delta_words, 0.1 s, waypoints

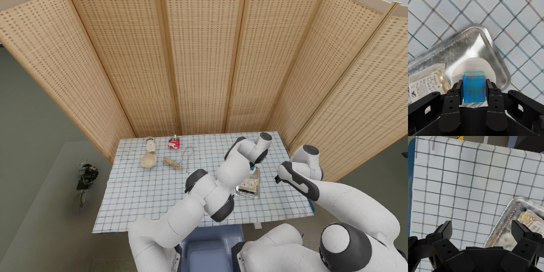R 498 957 437, 0 100 0, -96 0 -27, 85. L 348 1038 580, 0 100 0, 66 0 75, 30. Camera 1153, 1 78 63, 100 -1 0

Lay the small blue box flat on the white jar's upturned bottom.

R right 0 tipaway 0 L away 1 tipaway 0 close 30
